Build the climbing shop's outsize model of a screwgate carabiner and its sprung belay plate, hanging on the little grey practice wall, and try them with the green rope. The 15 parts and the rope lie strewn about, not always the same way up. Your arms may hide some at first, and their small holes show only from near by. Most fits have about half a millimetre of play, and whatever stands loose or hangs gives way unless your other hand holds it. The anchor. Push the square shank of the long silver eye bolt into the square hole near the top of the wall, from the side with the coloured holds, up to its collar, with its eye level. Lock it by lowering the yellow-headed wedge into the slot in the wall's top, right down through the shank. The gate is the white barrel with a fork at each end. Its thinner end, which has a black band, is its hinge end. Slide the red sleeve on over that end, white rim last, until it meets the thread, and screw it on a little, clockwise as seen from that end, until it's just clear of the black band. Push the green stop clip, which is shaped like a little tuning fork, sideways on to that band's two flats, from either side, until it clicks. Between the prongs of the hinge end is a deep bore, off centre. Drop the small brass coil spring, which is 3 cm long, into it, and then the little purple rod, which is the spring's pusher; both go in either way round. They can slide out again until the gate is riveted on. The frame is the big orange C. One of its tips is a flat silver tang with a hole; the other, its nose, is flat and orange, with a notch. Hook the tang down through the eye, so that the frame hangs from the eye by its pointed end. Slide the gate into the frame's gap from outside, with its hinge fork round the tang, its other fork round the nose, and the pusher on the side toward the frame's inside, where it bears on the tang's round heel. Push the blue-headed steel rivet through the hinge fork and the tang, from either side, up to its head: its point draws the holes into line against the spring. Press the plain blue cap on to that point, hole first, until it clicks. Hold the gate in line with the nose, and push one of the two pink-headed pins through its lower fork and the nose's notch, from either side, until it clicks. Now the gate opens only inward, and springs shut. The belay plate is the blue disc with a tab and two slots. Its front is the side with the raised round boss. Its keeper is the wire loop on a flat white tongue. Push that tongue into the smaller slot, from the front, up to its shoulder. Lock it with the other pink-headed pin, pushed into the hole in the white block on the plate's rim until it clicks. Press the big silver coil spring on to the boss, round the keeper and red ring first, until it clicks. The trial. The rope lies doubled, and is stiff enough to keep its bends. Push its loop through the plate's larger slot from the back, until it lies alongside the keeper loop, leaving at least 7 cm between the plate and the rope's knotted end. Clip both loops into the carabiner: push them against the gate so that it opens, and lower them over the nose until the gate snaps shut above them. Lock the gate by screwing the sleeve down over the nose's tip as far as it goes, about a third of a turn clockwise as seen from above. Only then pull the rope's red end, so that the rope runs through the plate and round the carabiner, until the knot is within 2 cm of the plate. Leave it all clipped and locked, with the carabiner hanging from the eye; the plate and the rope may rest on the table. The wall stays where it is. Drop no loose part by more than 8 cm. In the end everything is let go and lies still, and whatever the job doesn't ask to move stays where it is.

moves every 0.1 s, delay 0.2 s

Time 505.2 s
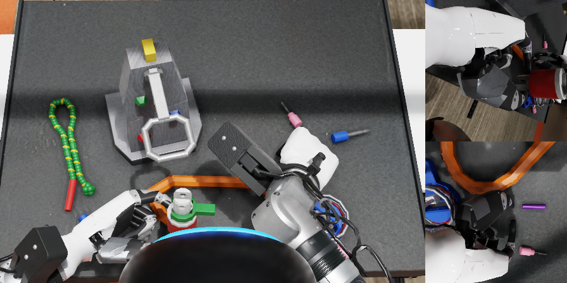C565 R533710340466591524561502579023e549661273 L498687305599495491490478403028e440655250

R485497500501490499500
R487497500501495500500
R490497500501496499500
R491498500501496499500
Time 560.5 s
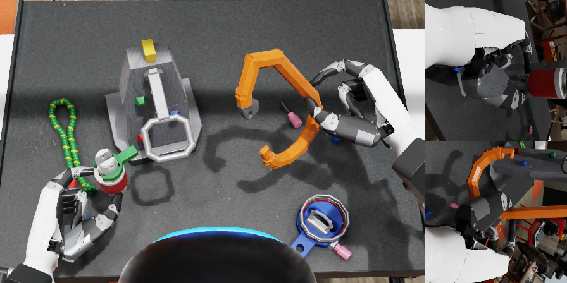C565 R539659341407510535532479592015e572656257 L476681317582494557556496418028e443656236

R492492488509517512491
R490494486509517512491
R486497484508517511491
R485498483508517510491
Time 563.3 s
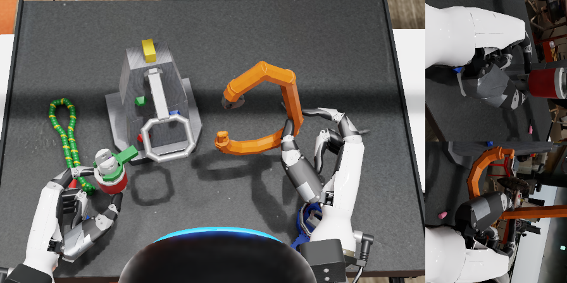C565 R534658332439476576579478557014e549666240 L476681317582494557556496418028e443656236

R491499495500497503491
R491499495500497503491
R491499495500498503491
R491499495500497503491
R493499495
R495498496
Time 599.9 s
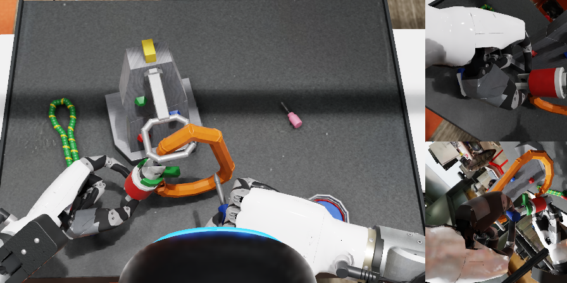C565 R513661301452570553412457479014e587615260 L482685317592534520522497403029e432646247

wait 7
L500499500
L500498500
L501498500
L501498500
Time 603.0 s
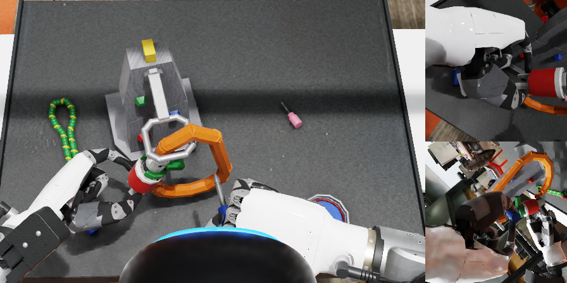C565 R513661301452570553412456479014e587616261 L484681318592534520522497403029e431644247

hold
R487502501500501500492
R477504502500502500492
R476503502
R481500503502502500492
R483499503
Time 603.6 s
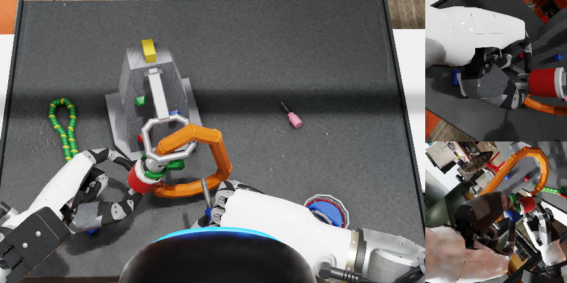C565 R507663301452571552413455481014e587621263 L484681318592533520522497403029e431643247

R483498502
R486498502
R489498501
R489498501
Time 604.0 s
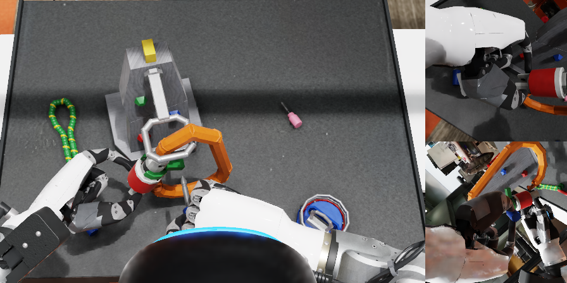C565 R501663301453571553412455483014e585626267 L484681318592533520522497403029e431643247

R490498500
R489498500
R490499500
R493499500
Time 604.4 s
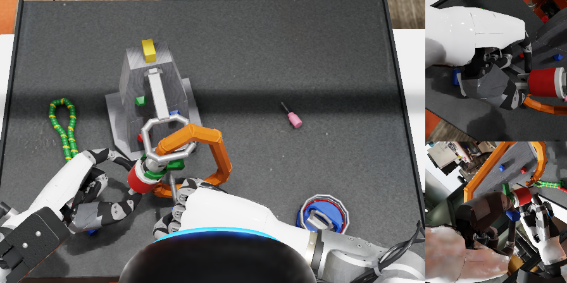C565 R498663302454571553412455483014e584629269 L484681318592533520522497403029e431643247

R497499500
hold
R499499501
R498499501
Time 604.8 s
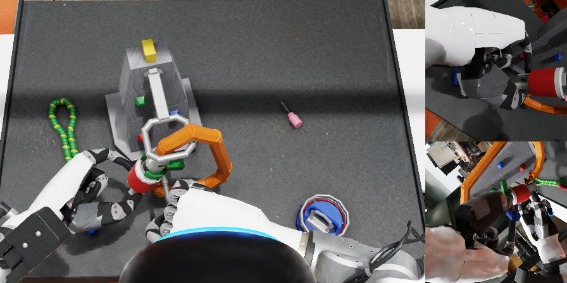C565 R497663301454571553412455483014e583631270 L484681318592533520522497403029e431643247

R498498501
R499499501
R499498501
R499498501
R498498503502502500492
R497497506501504500492 L500499501
R496496507501503500492
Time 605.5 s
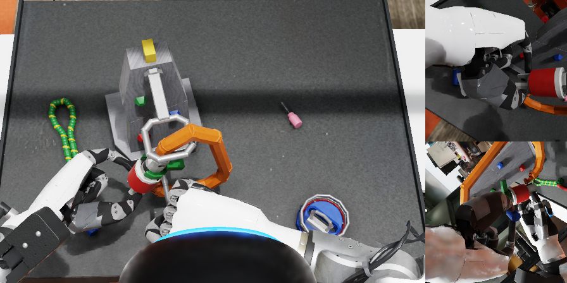C565 R497663301454571553412456483014e583631271 L484681318592533520522497403029e431643247

R496496505
R497496504
R498497503
R499497502
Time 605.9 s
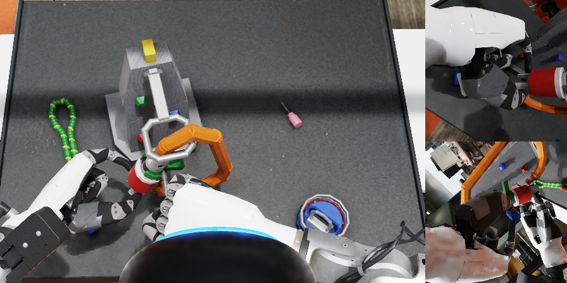C565 R496663303456571554411456486014e582632272 L484681318592534520522497403029e431643247

R498497502
R498497502
R498497502
R499497502
R499497502
R499498501
R499498501
R499498501
R500498501
R500498502
R499498503
R498498504
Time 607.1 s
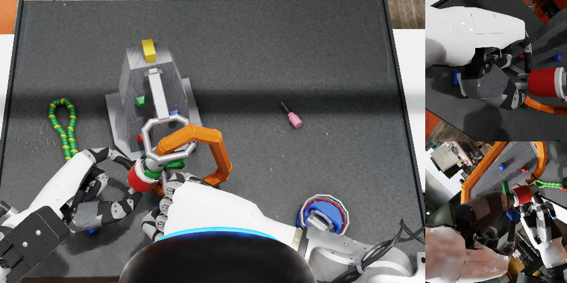C565 R496663303456571554411456486014e582632272 L484680318592534520522497403029e431643247

R498498504
R498498504
R499497505
R499497505
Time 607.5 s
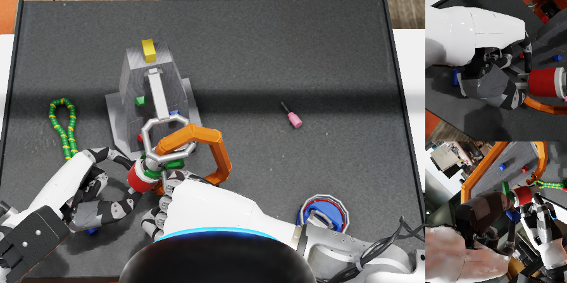C565 R496663304456571554411456486014e582632272 L483680318592534520523497403029e431643247

R499497506
R499497506
R499497507
R499496508
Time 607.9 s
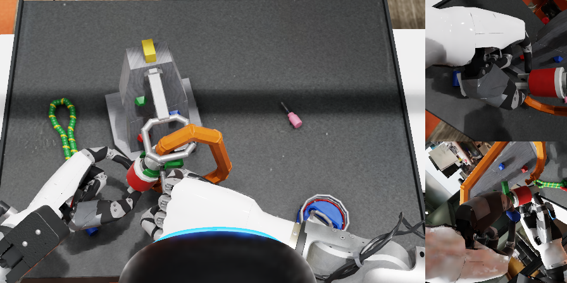C565 R495663304455572553411456485014e581632273 L483680318592534521523497403029e431643247

R499496509
R499496509
R500496510 L501500498
R500495511 L501500498
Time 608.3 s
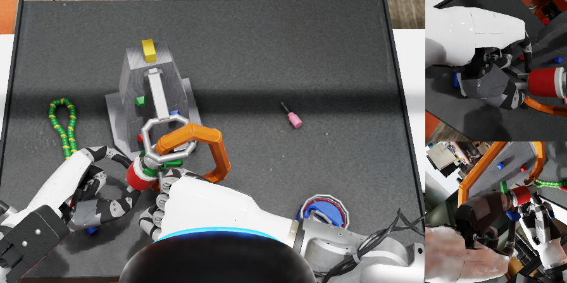C565 R495663304455572552412456484014e581632273 L483680319592534521524497403029e431643247

R501495511 L501500498
R501495512 L502501498
R501495513502502500492 L502501497
R501495513502503500492 L502501497
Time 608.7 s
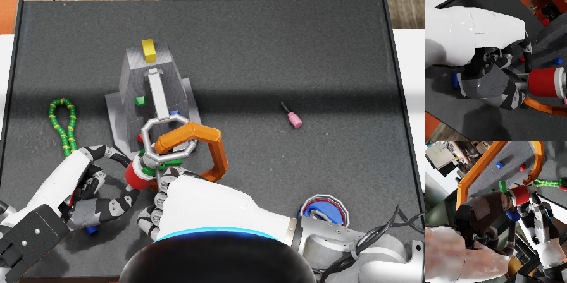C565 R494664305454572552412456484014e581632274 L483680319592534522524498403029e431643247

R501495513502503501492 L503501497
R501495514503503501492 L503501497
R501495515503503501492 L503501496
R502494514503504500492 L503501496
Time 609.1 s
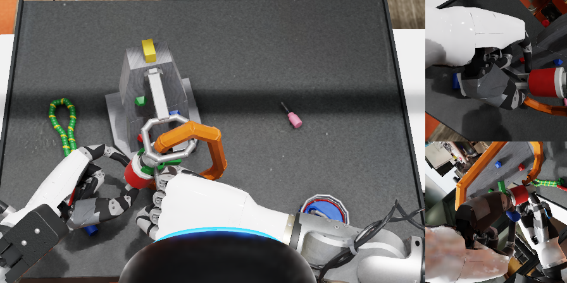C565 R494664305454573550412456483014e580632275 L482680319591534522525498403029e431643247

R503494514503504501492 L503501496
R503494514503504501492 L504502496
R503494514504504500492 L504502496
R503494514504505500492 L504502495
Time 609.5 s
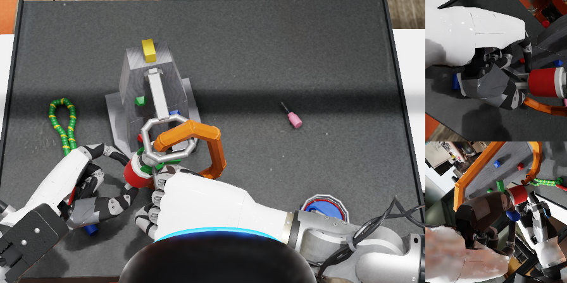C565 R494664305453573550412455483014e580632275 L482680319591534523525498403029e431643247

R503494513504505500492 L504502495
R503493513503505501492 L504501495
R503493514504504501492 L504501495
R503493514504504501492 L504501495
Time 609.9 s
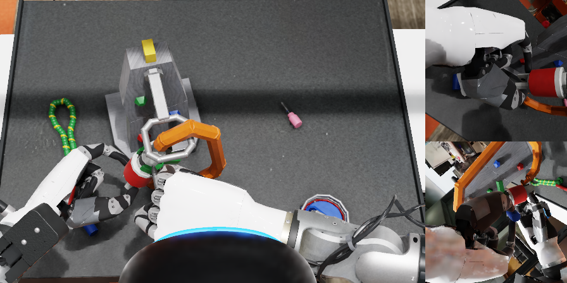C565 R494664305453573550412456483014e580632275 L482680319591534523525498403029e431643247

R504494515504505500492 L504501495
R503493516504505500492 L504502495
R503493517503504501492 L504502495
R502494518503504501492 L504502495
R502493519504505501492 L504502495
R500500500500500500492 L505501494
R500500500 L505501494499503499490
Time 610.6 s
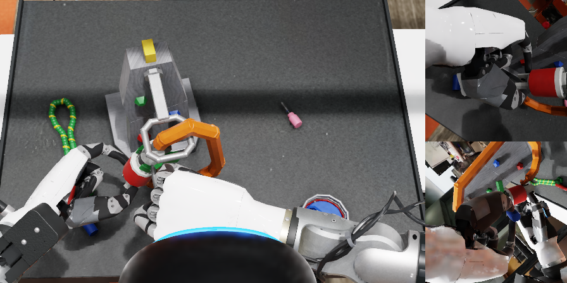C565 R493664306453573549412455482014e580632275 L482680320591534524526499403029e431643247

R501499501 L505501494499503499490
R500498503 L505500495
R500498503 L505500496
R500498504 L505500496
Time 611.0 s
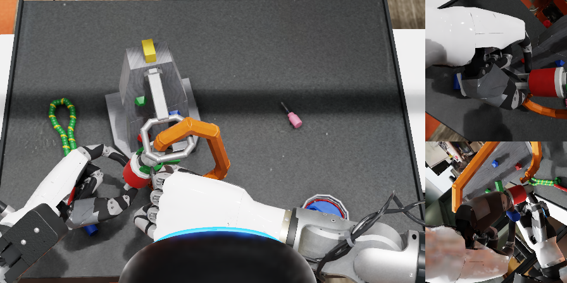C565 R493665305453574548412456482014e580632275 L482681319591534522525498403029e431643247

R500498504 L504500496
R500498504 L504499496
R501497502 L504499496
R501497499 L504499497
R502497498 L504499497
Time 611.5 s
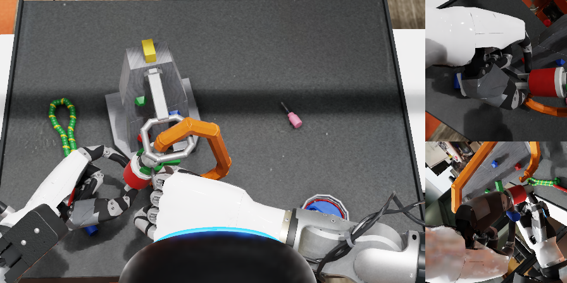C565 R493665305453574548412456482014e580632275 L482681319591535522524497403029e431643247

R501497497 L503499498
R501497496 L502498499
R501497495
R501497494
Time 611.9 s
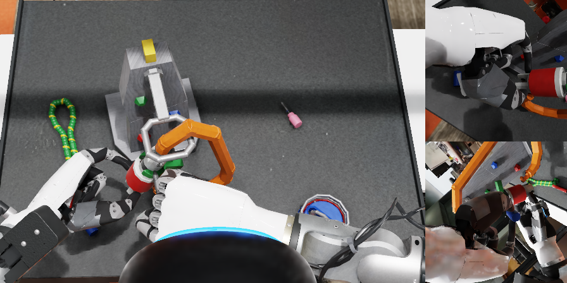C565 R494664304453574548412456483014e581632274 L483681318592534520522497403029e431643247

R501497493
R500498495
R500498497
hold
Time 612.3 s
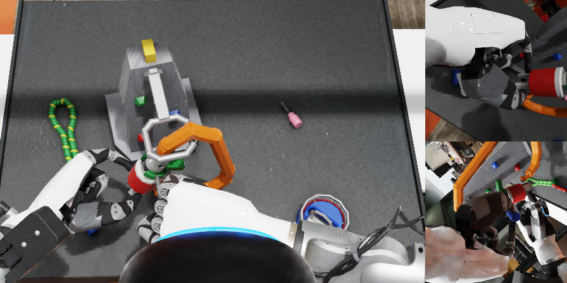C565 R495664302454574549412456484014e581632273 L484680318592533519522496402029e431643247

hold
hold
hold
hold
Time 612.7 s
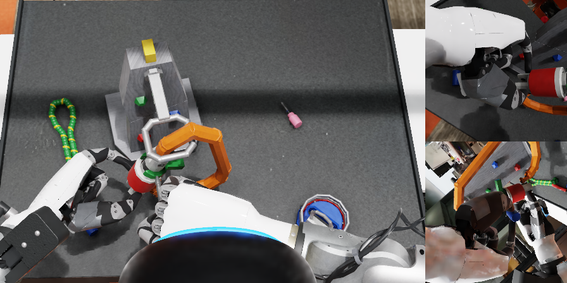C565 R495664302453574549412456483014e581632273 L484680318592533520522497403029e431643247

hold
hold
hold
R501499502502500500492
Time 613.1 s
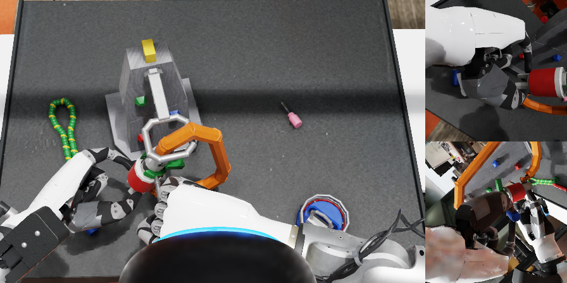C565 R495663301453573549412456483014e582632273 L484680318592533520522497403029e431643247

R503498502503501501492
R504497503504501501492
R504496503505501501492
R503495503506501501492
R503495503506501502492
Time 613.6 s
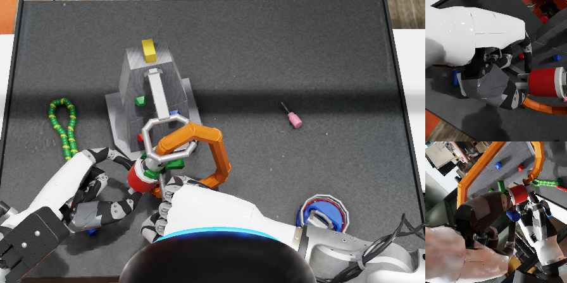C565 R496663302454571553412456483014e582632271 L484680318592533520522497403029e431643247

R502496502504501502492
R501497502
R500498501
hold
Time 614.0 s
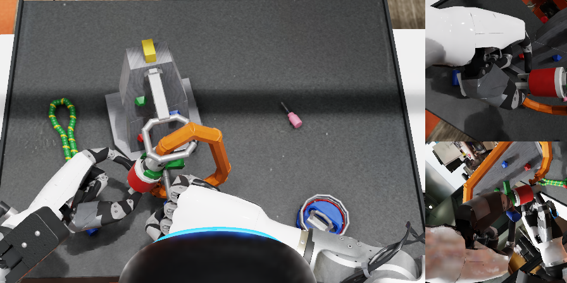C565 R497662303454568557412455482014e583632270 L484680318592533520522497403029e431643247

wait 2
R499499501500499500492
R498499503
R498500503
R499501503
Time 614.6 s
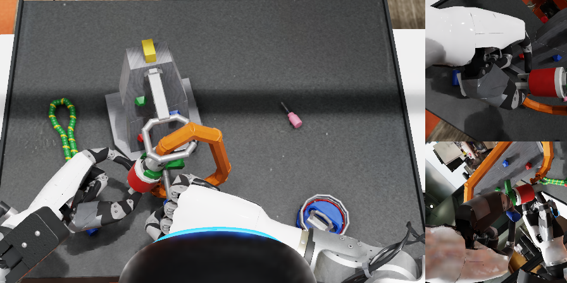C565 R496662303453567557413455480014e583632270 L484680318592533520522497403029e431643247

hold
hold
hold
hold
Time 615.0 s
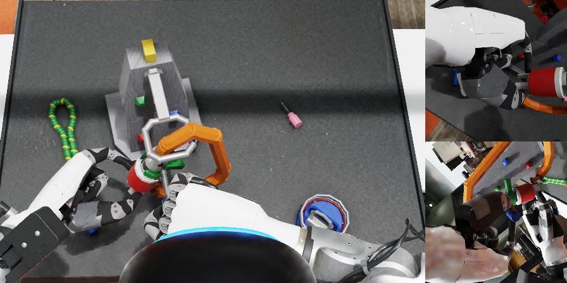C565 R496662304453568556413455481014e583632271 L484680318592533520522497403029e431643247

hold
hold
hold
hold
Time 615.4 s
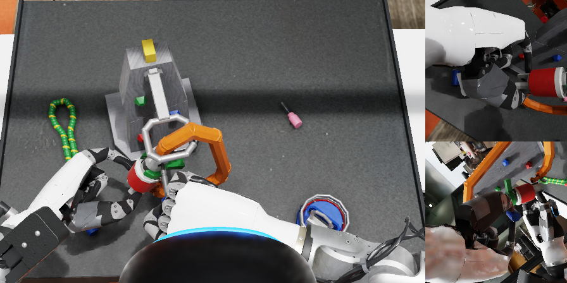C565 R496662304453568556413455481014e582632271 L484680318592533520522497403029e431643247

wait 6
R500500501
hold
R499500502
R499499502
R499499503
R500499504501501500492
R500499504
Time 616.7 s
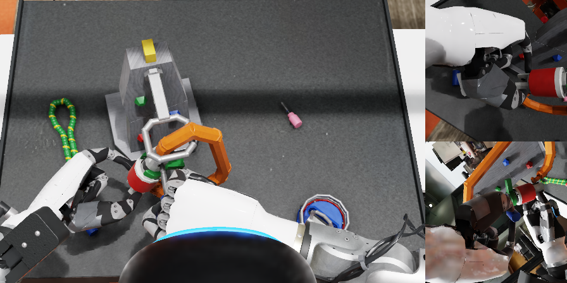C565 R496662305453568556413455481014e582632272 L484680318592533520522497403029e431643247

R500499503
R500499503
R500499503
R500499504
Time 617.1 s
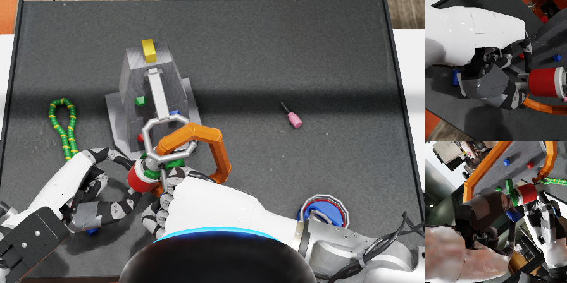C565 R496662305453568557413455481014e582632272 L484680318592533520522497403029e431643247

R500499504
R500499504
R500499504
R500499503
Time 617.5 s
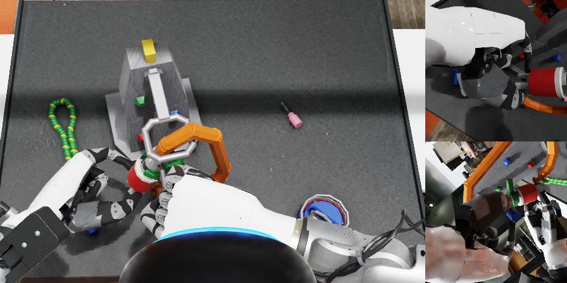C565 R495662306453568557412456481014e582632272 L484680318592533520522497403029e431643247

R501499503
R501499502
R501499502
hold
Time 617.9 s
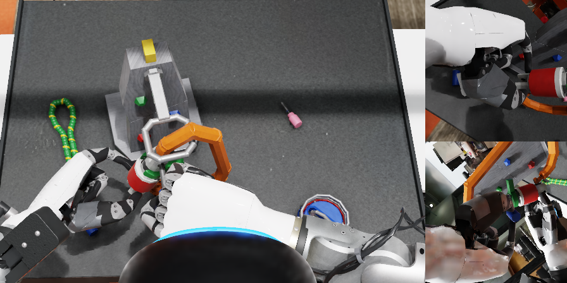C565 R495662306453568557413455481014e581632273 L484680318592533520522497403029e431643247

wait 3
R500500502
R500500503
R500500503500500499492
R500500503
R500500503500500498492
R500500503
